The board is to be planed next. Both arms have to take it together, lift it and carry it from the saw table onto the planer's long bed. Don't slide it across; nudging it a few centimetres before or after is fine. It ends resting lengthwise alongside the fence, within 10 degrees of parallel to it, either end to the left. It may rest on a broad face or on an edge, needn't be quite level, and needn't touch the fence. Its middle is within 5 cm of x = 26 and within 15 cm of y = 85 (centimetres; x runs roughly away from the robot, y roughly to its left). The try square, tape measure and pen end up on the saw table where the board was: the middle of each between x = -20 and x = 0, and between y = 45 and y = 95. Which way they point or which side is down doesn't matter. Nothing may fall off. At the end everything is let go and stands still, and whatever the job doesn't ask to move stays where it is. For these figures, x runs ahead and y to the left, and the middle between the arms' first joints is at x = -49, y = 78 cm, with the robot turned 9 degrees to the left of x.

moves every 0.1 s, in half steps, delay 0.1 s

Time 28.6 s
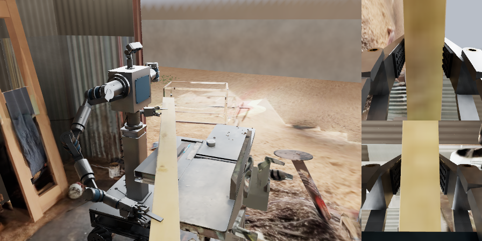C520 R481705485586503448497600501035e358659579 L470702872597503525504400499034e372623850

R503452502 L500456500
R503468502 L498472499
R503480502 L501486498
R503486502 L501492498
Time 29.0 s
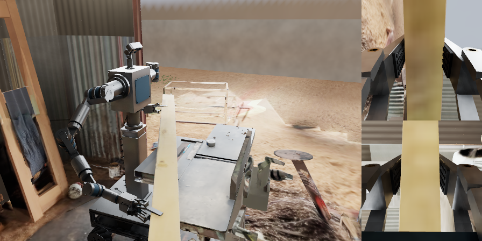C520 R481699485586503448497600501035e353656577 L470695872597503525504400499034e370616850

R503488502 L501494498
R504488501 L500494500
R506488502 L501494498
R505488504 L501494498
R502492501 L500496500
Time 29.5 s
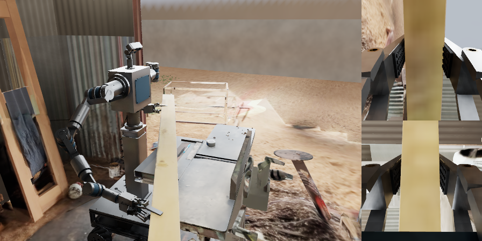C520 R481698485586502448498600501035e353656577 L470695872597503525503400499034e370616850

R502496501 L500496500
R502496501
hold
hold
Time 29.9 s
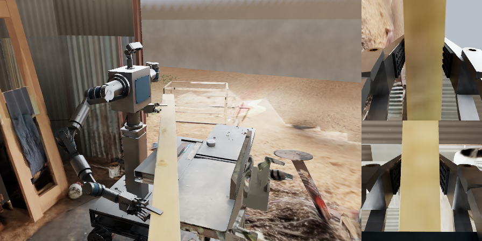C520 R481698485586502448498600501035e353655577 L470694872597503525503400499034e370616850

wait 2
L508500499
L516500500
R501500498502502501490 L531500499500502500490
R501500498502504501490 L544502499500504500490
R501500498501506498490 L564500499500506500490
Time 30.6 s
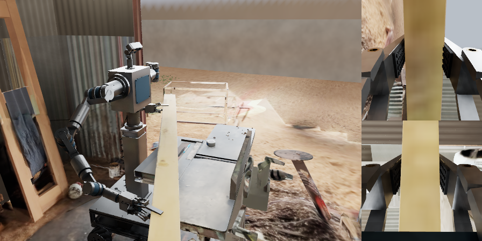C520 R482697485585502448498600501035e353656577 L474695872597503524503400500034e371616851

R500502497501506498490 L577498499500506500490
R502500497500506500490 L589498496501506498490
R502498497500508500490 L596500494500506500490e514532511
R504498498500508500490 L601498495500508500490e515534510
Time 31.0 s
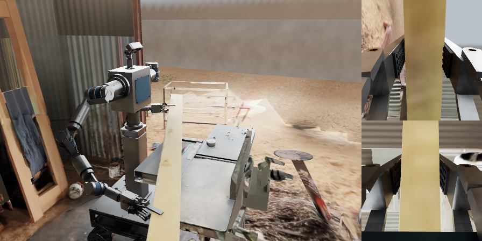C520 R482697485583502444498600501035e353658579 L491695871598503520503400499034e374620855

R503498500502508501490 L601496495500508500490
R504496501502508501490 L602494493500508500490
R506494499501508498490 L603492492501506498490
R506494499501508498490 L603490492501506498490e528552507
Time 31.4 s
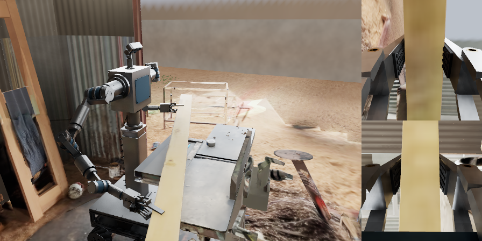C520 R483696485580502440498600501035e354661582 L512694870599503514503400499034e379627858

R506492502502508501490 L604488490500508500490
R507492501502506501490 L604488487500508500490
R505490497501506498490 L605488483498506499490
R505492491501508498490 L605488476498506499490e540572488
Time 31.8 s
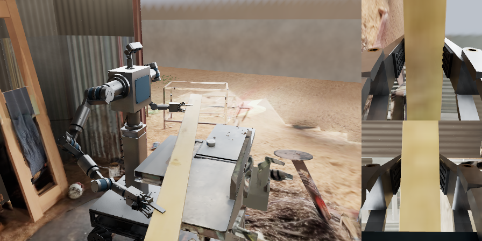C520 R484695484577503436497600501035e355664586 L534693868600503509504400499034e386638861

R506492489501508498490 L603488472498508499490e543576481
R505494484502508501490 L601490465498508499490
R506496479502508501490 L603492459498508499490
R504498475500508500490 L603494453498508499490
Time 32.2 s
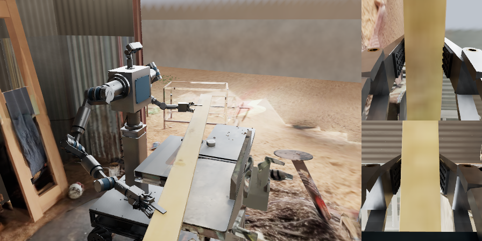C520 R485694481573503432498600502035e359667588 L555692861600503504503400499034e396653858

R504498475500506500490 L601494452498506499490
R504498475500506500490 L601494449498506499490e574578454
R504496475501508498490 L601492449498508499490
R503498477501508498490 L601492449498508499490
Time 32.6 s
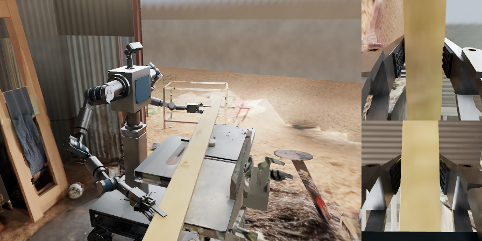C520 R486693476569502428498600501034e364669589 L576692851600503499503400499034e410668851

R504498478500506500490 L599494448498508499490
R503498477502506501490 L599492445498508499490
R504496478503508500490 L599490445498508499490
R503498480501508498490 L599490445498508499490
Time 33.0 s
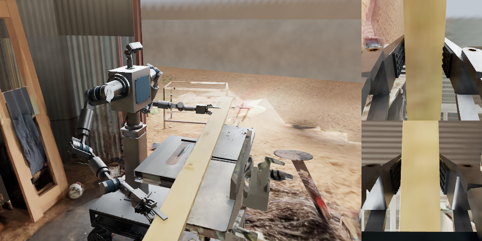C520 R487693471566503425498600501034e369670589 L597692841600503493503400499034e429678844

R502498481501506498490 L597492444498508499490
R502500481500506500490 L596492443498508499490
R503498480500508500490 L596490443498508499490
R504498482501508498490 L596490443498508499490
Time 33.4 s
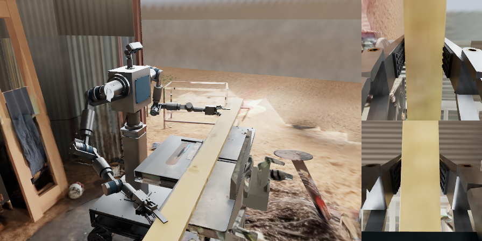C520 R487693466562503421498600502034e375672590 L616692830599503488503400499034e449682839

R502496484501506498490 L596490443498508499490
R501502486502506501490 L589492445501506498490
R503506487503506500490 L581496449501506498490
R503516490501506498490 L566508458498506499490
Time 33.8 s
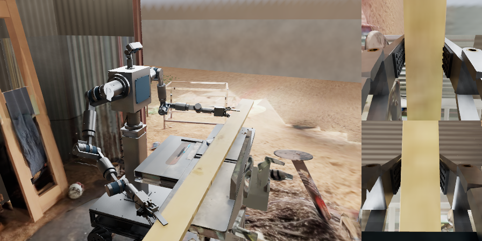C520 R487693462557502418498600501034e381673591 L635692820599503483503400499034e468680839

R503524492 L553514465
R501532496 L536524477500504500490
R501538498 L522530484
R503540500 L513534493
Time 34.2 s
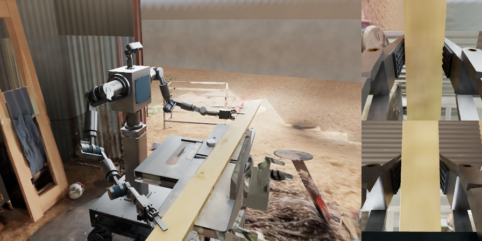C520 R487699461555502417498600502034e385672591 L644697814598503481503400499034e481674844

R502540501 L505536497
R502536501 L502532497
R502532501 L502528497
R504526501 L501522498
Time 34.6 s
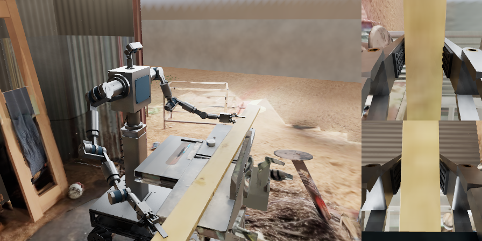C520 R487707461556502417498600501034e389672590 L645705814598503481503400499034e486670845

R504522501 L501518498
R502520501 L502516497
R499520502 L502512497
R499518502 L501508498
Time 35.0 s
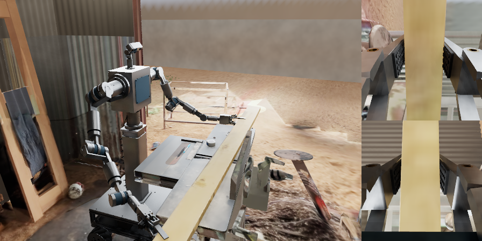C520 R488708460556500417500600500034e392671589 L646707813598501481501400500035e489670844

R499516502 L500508500
R497514500 L500506500
R497512500 L500506500
R497512500 L500506500
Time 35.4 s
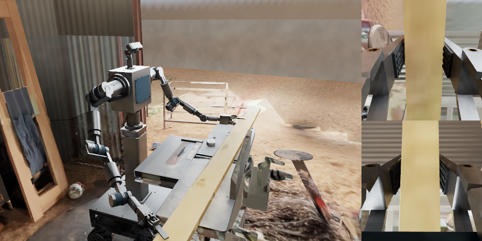C520 R488708460556499417501600500035e393670588 L646707813598501480501400500035e490669844

R497514500 L500506500
R497510500
R500506500
R500506500
R499504502
hold
R498504499
hold
R500502500500502500532 L502500501500500500532
R499502502500502500532 L500500500500500500532
R500502500499500502529 L500498500500500500529
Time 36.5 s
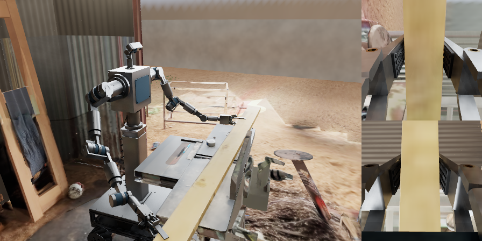C520 R488708460555499417501600500045e393670588 L646707813598501480501400500045e490669844

R500502500500500503510 L500500500500500500511
hold
hold
hold
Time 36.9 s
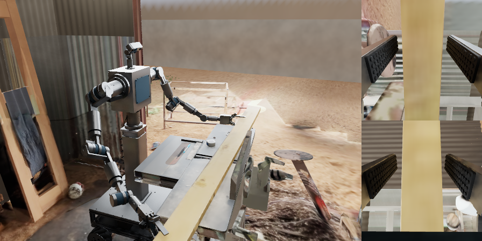C520 R488707460555500417501600501064e393671589 L646707812598501480501400500065e490669844

R495500506 L492500501
R490500515 L485500503
R479500530 L468502508
R471502543 L454502510
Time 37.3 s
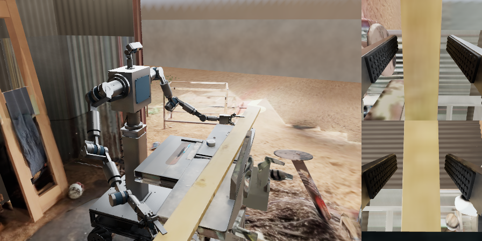C520 R486707462555500417501600500064e389672591 L644707812598500480500400500065e487670845

R462506554 L440506514
R457506561 L435506515
R460506558 L439506513
R463504550 L445504512
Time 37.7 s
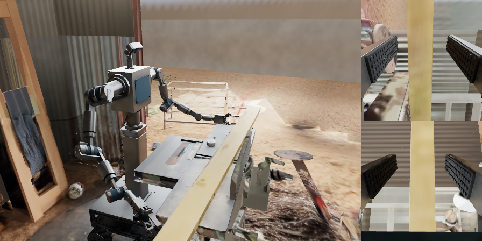C520 R479707474555500417501600500064e378678600 L632706815598500480500400499065e475674850

R476504534 L463504509
R484504523 L475504506
R493500509 L489502501
hold
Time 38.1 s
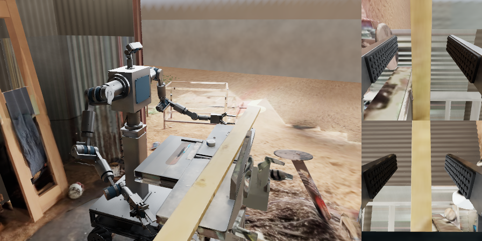C520 R475708480555500417501600500064e372680607 L625706817598500480500400500065e467675852

hold
hold
L495494496507504501500
L492488491514508498500
L483478479527516498506
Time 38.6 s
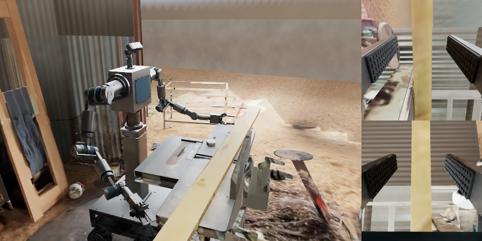C520 R475708480555500417501600501064e371680607 L624706816598501478501400497065e466675854

L478468467540522498506
L471462457549528495509
L468456447557534496507
L467458438559536496510
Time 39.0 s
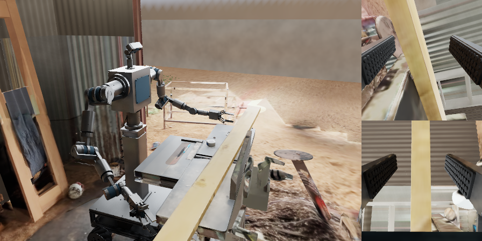C520 R475708480555500417501600501064e371680607 L619699808592508462495406466072e464669863

L467460431558536494507
L464468416555536495511
L460472405552538498509
L455478396548538500512
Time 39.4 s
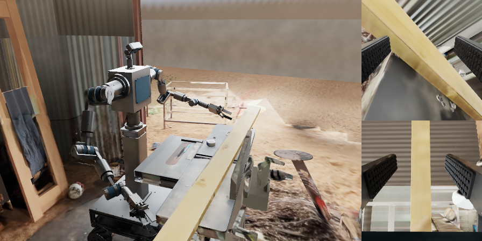C520 R475708480555500417501600501064e371680607 L612691792580525446478428434083e469658873

L456484391544536499508
L452492389537534501506
L451492388534532502500
L448494388532532502500
